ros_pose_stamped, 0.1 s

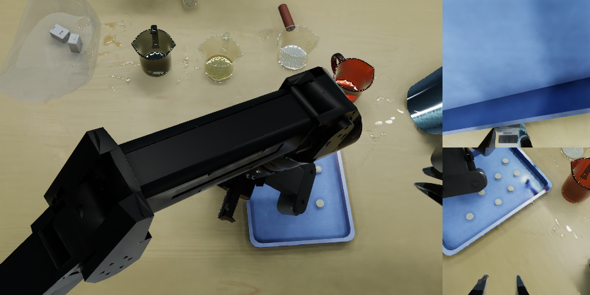R 217 -266 118, 39 56 -73, 82 -57 0, 20. L 270 -13 14, 15 43 -89, -94 34 0, 17. Camera 2 12 711, 40 -4 -92, 0 -100 4
right_pose: {position: {x: 0.2171, y: -0.2663, z: 0.1180}, orientation: {x: -0.824, y: -0.428, z: -0.328, w: 0.172}}
right_gripper: {position: 0.0196}
left_pose: {position: {x: 0.2697, y: -0.0131, z: 0.0140}, orientation: {x: -0.559, y: 0.796, z: 0.133, w: 0.191}}
left_gripper: {position: 0.0173}

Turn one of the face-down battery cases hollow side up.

right_pose: {position: {x: 0.2169, y: -0.2661, z: 0.1183}, orientation: {x: -0.824, y: -0.428, z: -0.329, w: 0.172}}
right_gripper: {position: 0.0200}
left_pose: {position: {x: 0.2679, y: -0.0122, z: 0.0119}, orientation: {x: -0.564, y: 0.794, z: 0.135, w: 0.184}}
left_gripper: {position: 0.0080}
